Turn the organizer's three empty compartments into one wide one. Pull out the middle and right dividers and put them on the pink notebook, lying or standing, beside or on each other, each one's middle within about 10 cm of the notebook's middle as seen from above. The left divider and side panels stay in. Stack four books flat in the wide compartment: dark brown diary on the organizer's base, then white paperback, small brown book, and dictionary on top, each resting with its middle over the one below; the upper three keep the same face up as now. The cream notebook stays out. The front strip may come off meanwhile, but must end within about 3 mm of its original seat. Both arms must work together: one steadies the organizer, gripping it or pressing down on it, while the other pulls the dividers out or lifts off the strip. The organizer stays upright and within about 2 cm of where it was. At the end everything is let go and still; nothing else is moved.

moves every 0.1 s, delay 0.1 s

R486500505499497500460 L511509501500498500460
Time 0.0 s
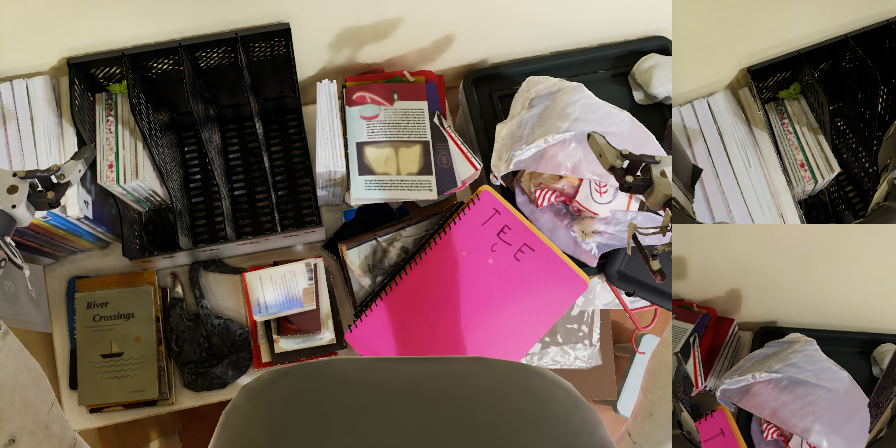C578 R591674321475526593596497527121e584701202 L415671317524530592597499475121e431697201

R471500509499495499460 L521518501500495500460
R464500512499493498460 L530523500500495499460
R475500508499495499460 L522514500500497499460
R476500508499496500460 L522515500500498499463
R471500510498495499460 L524518501501495500477
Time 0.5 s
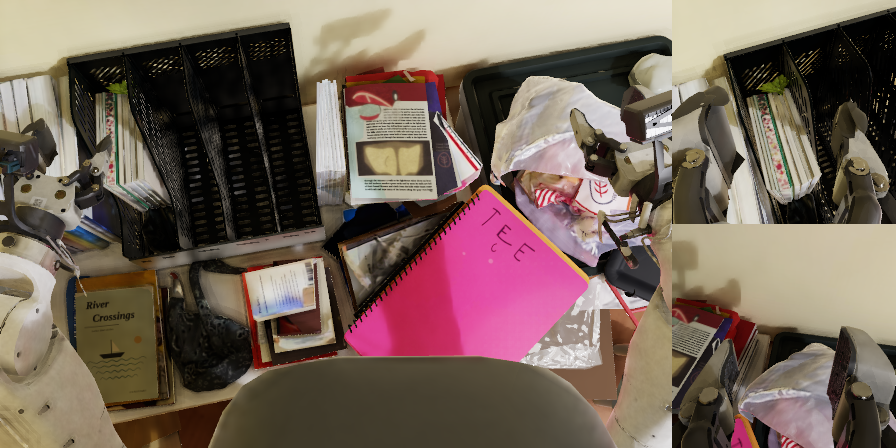C578 R579674325468528591594497534055e584701207 L423679318516530594599499483055e444698195

R463500512498493499460 L530524500500495499492
R476499508499495499466 L522515499e507497482
R476500508499495499482 L521515499499498499500e500497482
R471500510499495499500 L523519500499496501500
R464500512498494499500 L531524500500496499500
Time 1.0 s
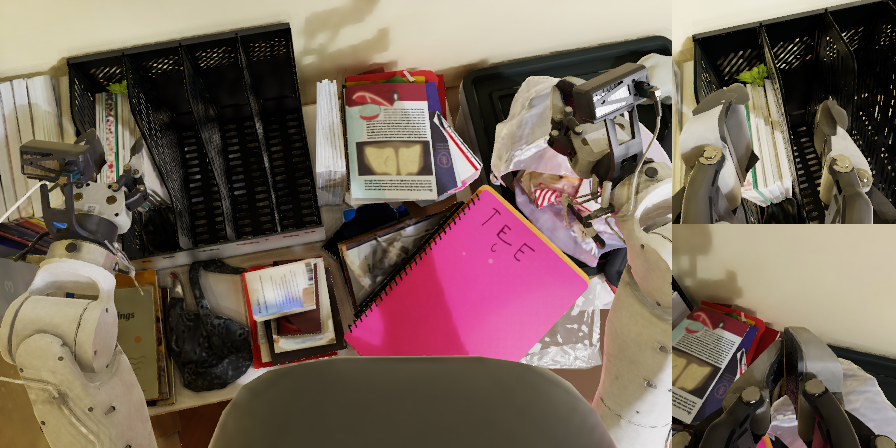C578 R567674330461530587591496542000e583700213 L432686318509529595600500491040e451697188

R476500508499495500500 L522517500e499497485
R475499508499495499500 L521518499499497499500e492498487
R470500510499495499500 L523520500500496501500
R463499511499493499500 L532526500499497499500
R476500508499495500500 L521518500
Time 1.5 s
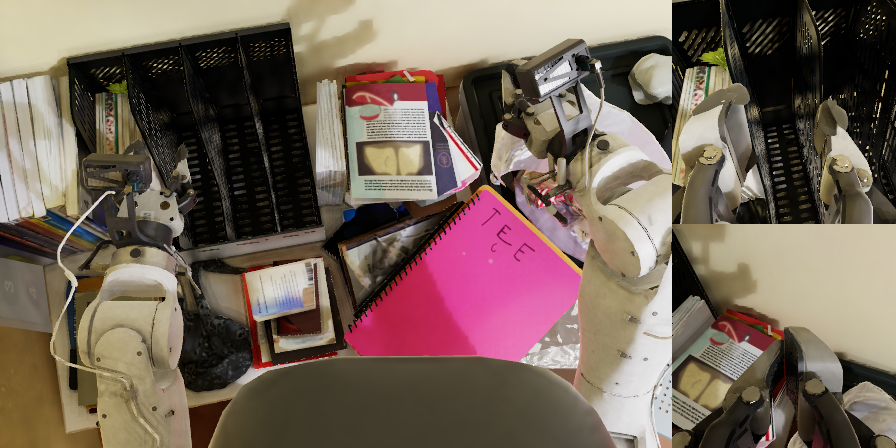C578 R553674335454533582587496550000e581699221 L443695318501528596600500498040e454695181

R476500508499496500500 L521517500499497499500e493500495
R469502510498495499500 L522520500500495500500e491500495
R462501511498493499500 L532526499500497500500
R476500508499495499500 L521518499
R476500508499495499500 L521518499499497499500e498501501
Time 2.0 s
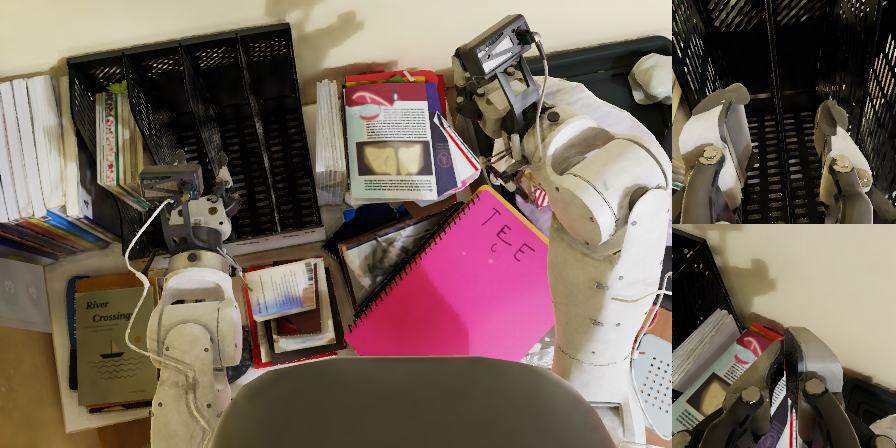C578 R538675340447536577581497558000e577697229 L454705319494528596600499506040e455694178

R484501506e498496509 L511511500e488503503
R478501507499496499500 L521514500500499501500
R486501505e498497508 L512508501e494502504
R478500506499496500500 L520515500500498499500
R483500506 L513510501
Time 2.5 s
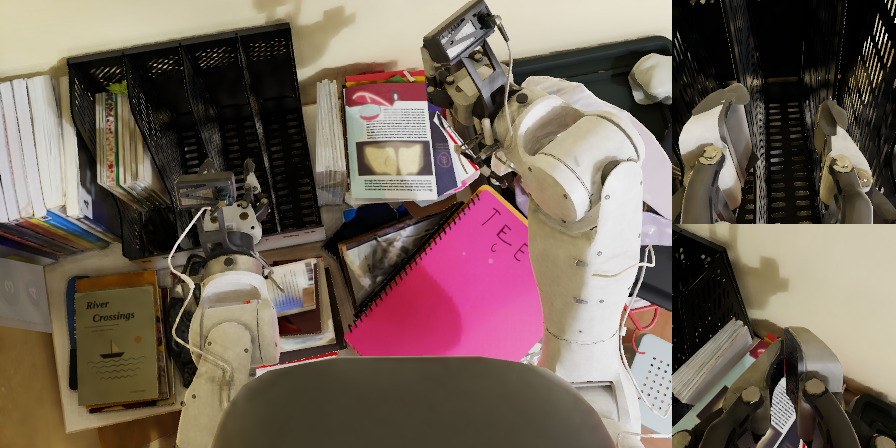C578 R527676344442538572577497564000e575695235 L462712318489528595599499512040e453694180

R490500503e497498505 L511507500e492503505
R498500501e500499501 Le481504506
R485501505500497499500 L511508501500498501500
R486501505e495496508 L512508501e498502508
R478500507499496499500 L520514501500498499500
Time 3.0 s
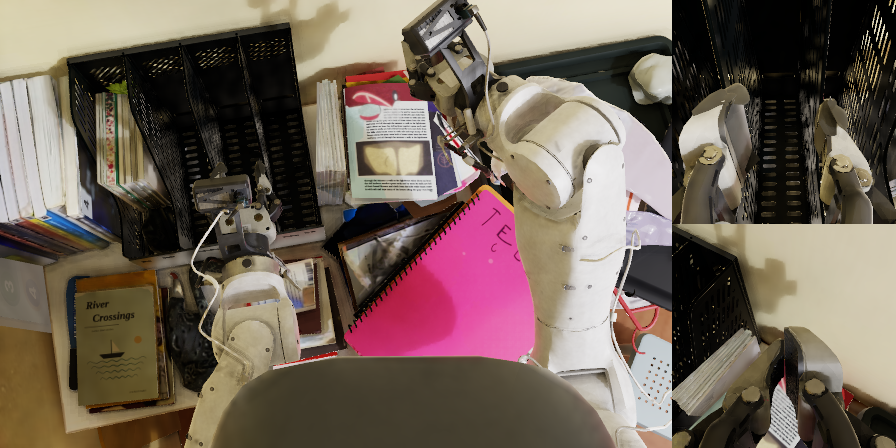C578 R522676345440539570575497566000e573694238 L465715318486527595599499515040e451695182

R485500505e494495509 L511509501e498502508
R491499502e497498504 L509506500e491503507
R485501505499497500500 L511508501500498501500
R483502505499497500500 L513510501
R475501507499496499500 L510506500
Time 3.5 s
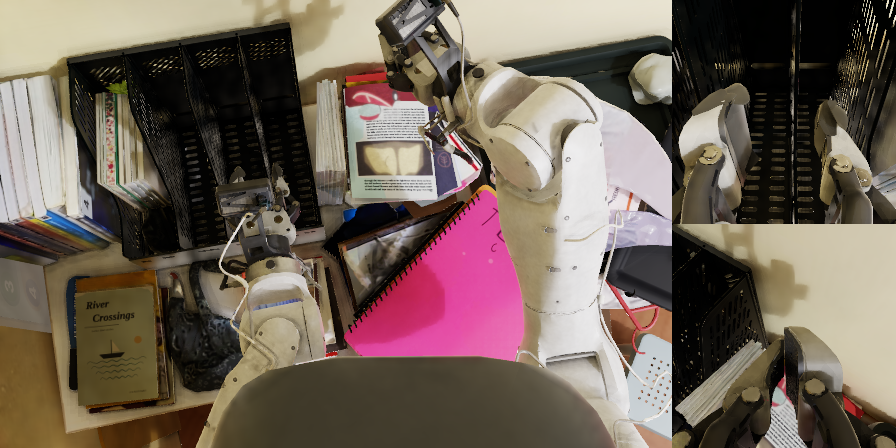C578 R514676348437540566571497570000e570691243 L472720318482528594598499519040e451696186

R470502510499494499500
R463502511499493499500
R476501508499496499500
R476501507499496499500
R470502510499494499500
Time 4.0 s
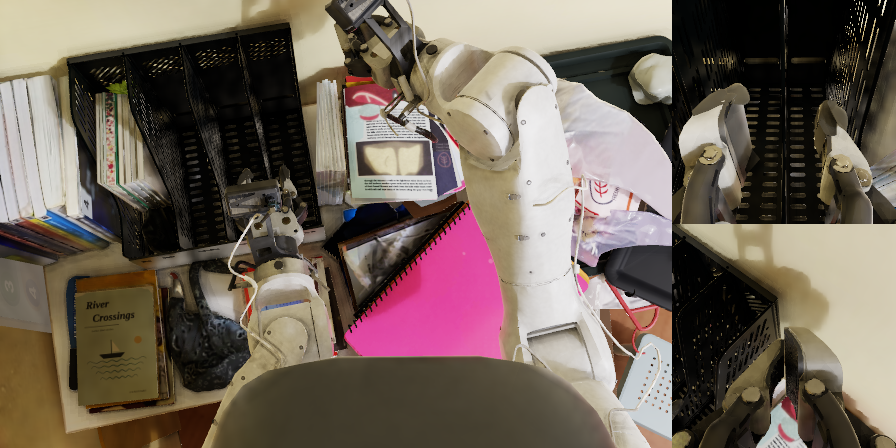C578 R501678353432542560565498576000e564686250 L473721318482528594598499519040e452696186

R463503511498493499500
R476501508499496499500
R477503508499496499500
R473506509499495499500
R472506508499495499500
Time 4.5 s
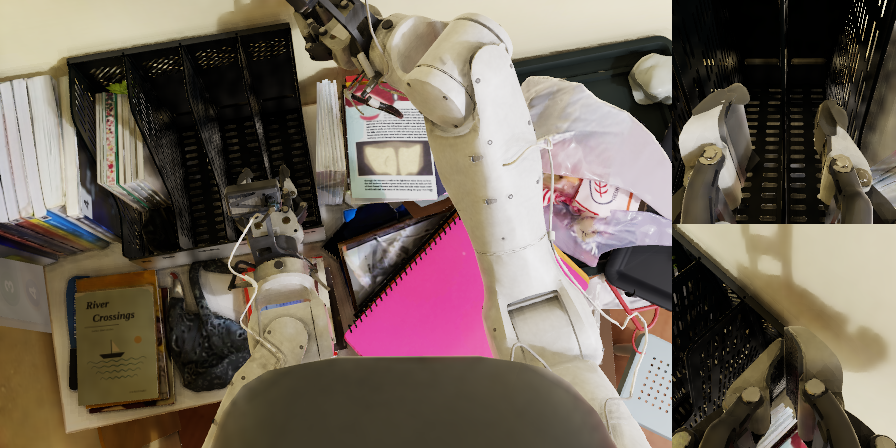C578 R489679357428544553559499581000e559680256 L473721318482528594598499519040e452696186

R482503505499497499500
R491508503
R494512502
R496514500500499500500
R496513499
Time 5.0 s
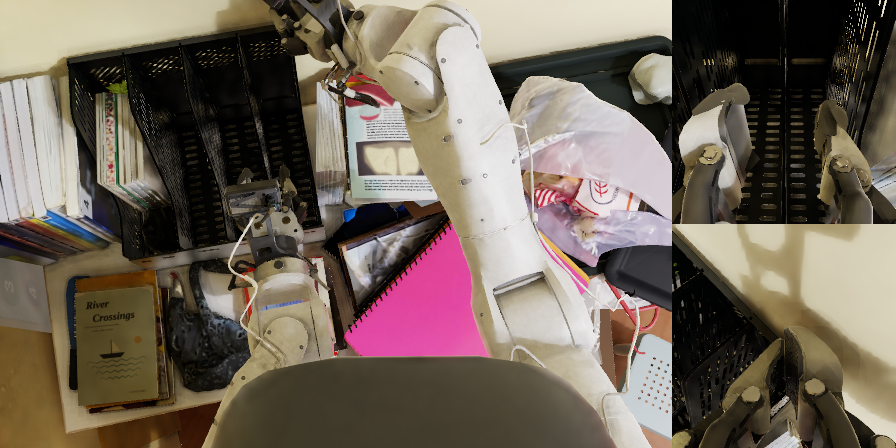C578 R481682360426545550555499583000e555676259 L473721318482528594598499519040e452696186

R497511500
R499510500
R499508499
R499509499
R500509499
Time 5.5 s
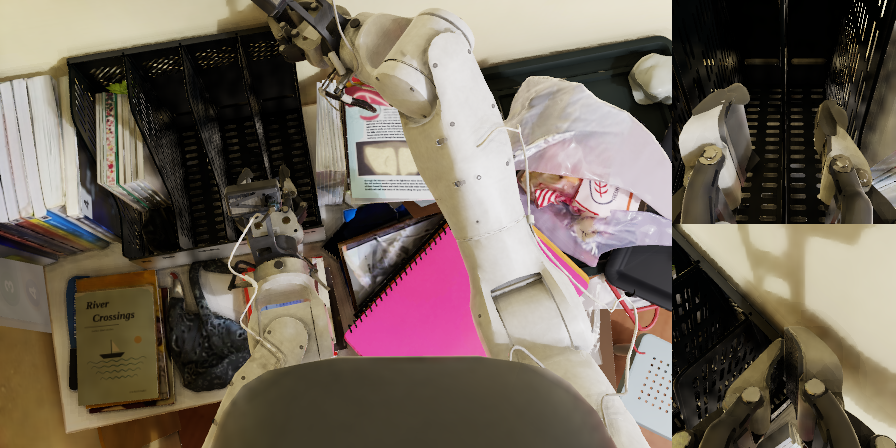C578 R480687360425545549554499584000e555676259 L473721318482528594598499519040e452696186

R500507499
R501504500
R501503500
R501502500
R501502500
R501502500
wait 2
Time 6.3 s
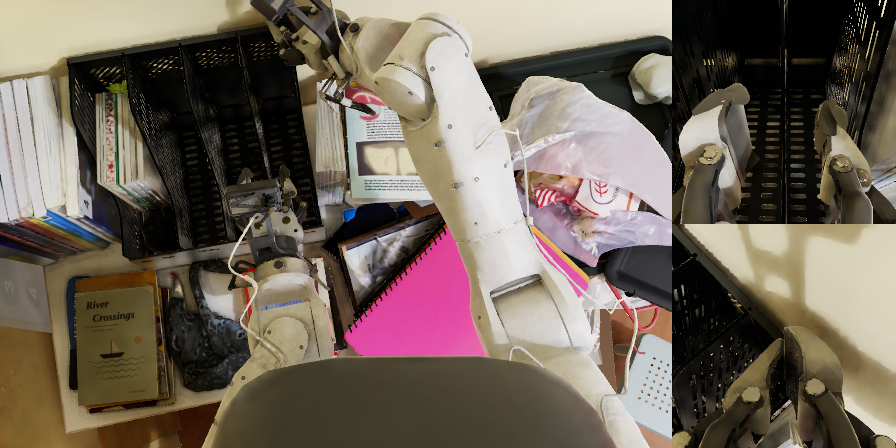C578 R480689360425545549554499584000e555677258 L473721318482528594598499519040e452696186

R500502500
R500504500
R500505500
R500505500
R501507500
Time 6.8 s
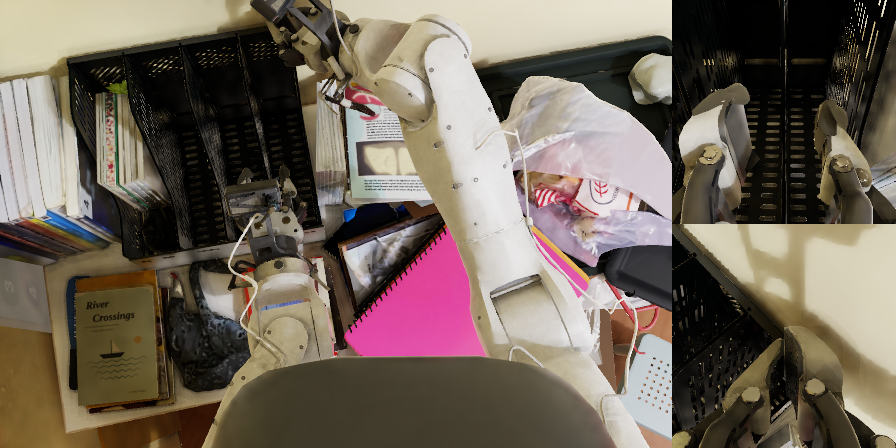C578 R479689360425545549554499584000e555677258 L473721318482528594598499519040e452696186

R500500500500500500500
hold
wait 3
R500502500 L498507511
R500504500 L496513522
R500504500 L493516528
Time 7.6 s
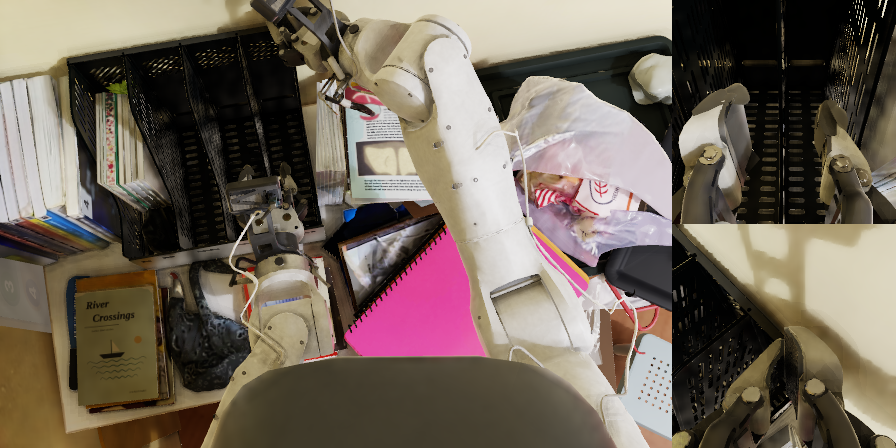C578 R479689360425544549554499584000e555677258 L473723321483528595598499519040e453697189

R500504500 L493516529
R500504500 L495510517500499500460
R500504500 L498503506500499500460e496501508
R500504500 L500501500500500499474e495501503
R500504499 L500501500500501500494
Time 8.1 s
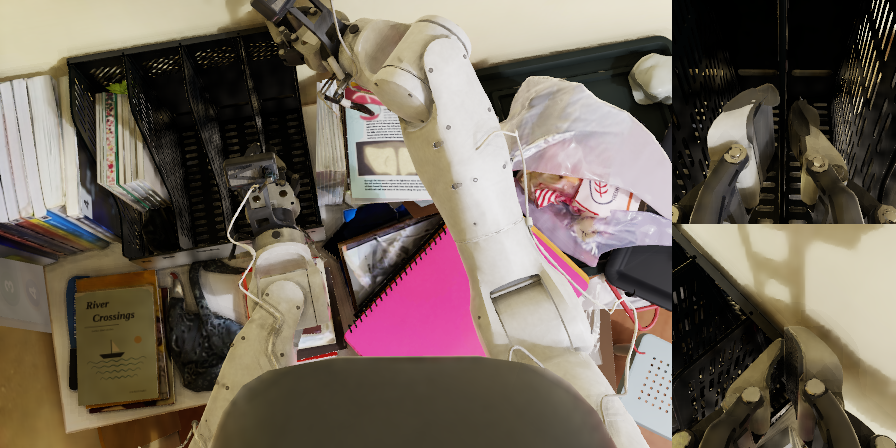C578 R479689360425544549554499584000e555677258 L471727329481527594598498520005e453698197

R500504499 L502501500
R500504499 L502501500
R500504499 L502501500
R500504499 L502501500
R500504499 L502501500
R500504499 L502491501
R500504499 L502481501
R500504499 L502467501
R500504499 L502456502
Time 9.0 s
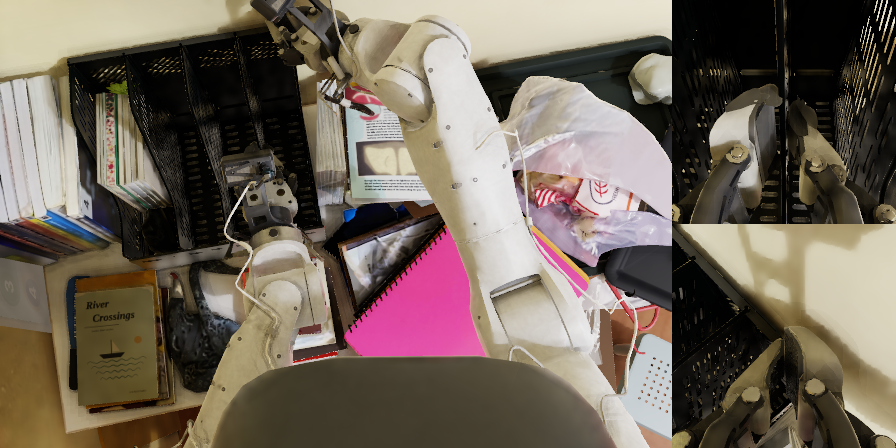C578 R479689361425544549554499584000e555677258 L471726329482530594598499519004e452698197

R500504499 L500470501
R500503499 L500471501
R500503499 L500470500
R500503499 L500469501
R500503499 L500482501
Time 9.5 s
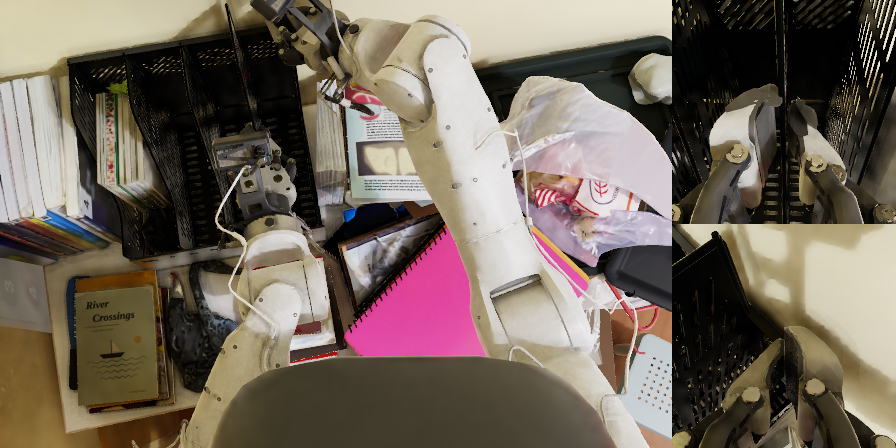C578 R479689361425544549554499584000e555677258 L472709329482528594598498519004e451698198

R500503499 L500486500
R500503499 L500486500
R500503499 L500484501
R500503499 L500487500
R500503499 L500490500
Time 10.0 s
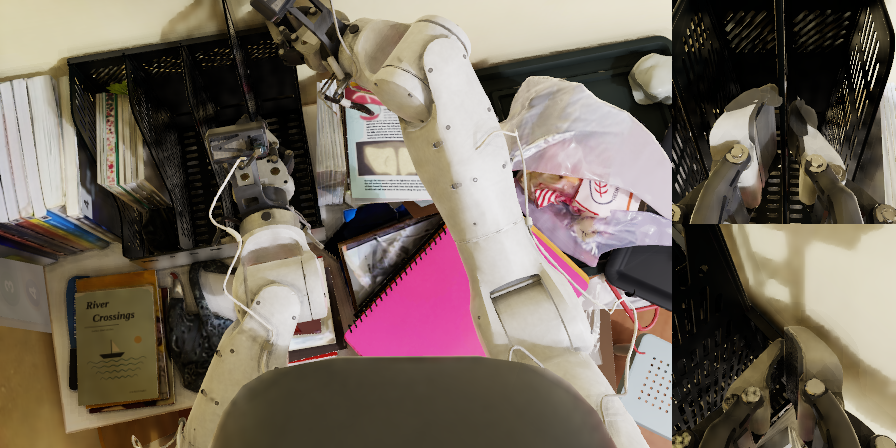C578 R479689361425544549554499584000e555677258 L471701329482528594598498519004e451698199

R500503499 L500491500e495501505
R500503499 L500491501e495501505
R500503499 L500491501
R500503499 L500491500
R500503499 L500494500
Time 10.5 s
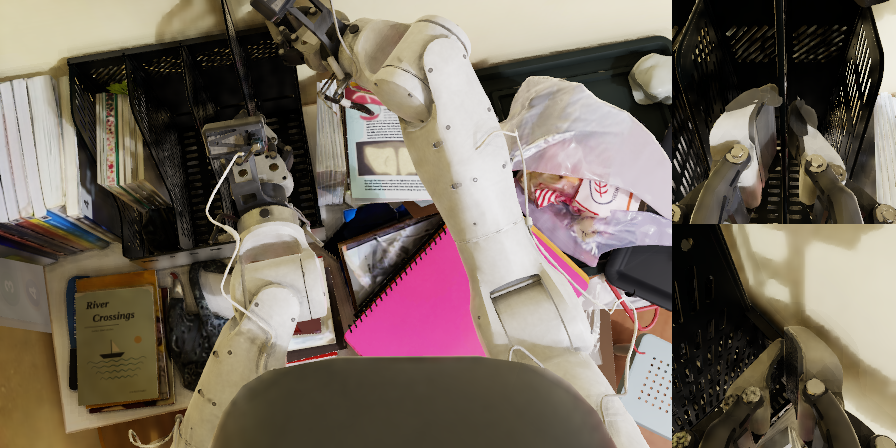C578 R479689361425544549554499584000e555677258 L471697329482528594598498519004e450698200

R500503499 L500497500
R500503499
R500503499
R500503499
R500503499
R500503499
R500503499
R500503499 L497500489497506496497
R500503499 L494499478494511491497
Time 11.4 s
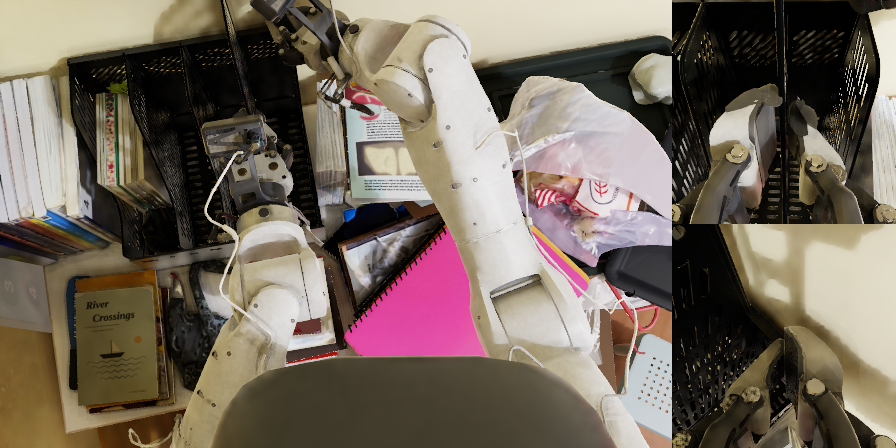C578 R479689361425544549554499584000e555677258 L471695329482527595598498519004e450698201

R500503499 L490497473493513489497
R500503499 L487496473493513490497
R500503499 L486496473493512490497
R500503499 L486497473493512490497
R500503499 L487497473493512490497
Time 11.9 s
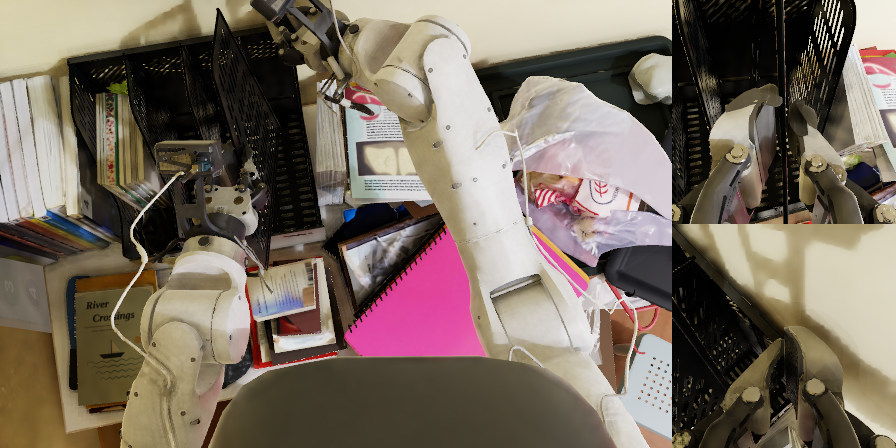C578 R479689361425544549554499584000e555677258 L470695317512541591598480496004e438697190

R500503499 L486498473493512490497
R500503499 L488498474493512490497
R500503499 L488499475492512491497
R500503499 L492500475492512491497
R500503499 L494500476493511491497
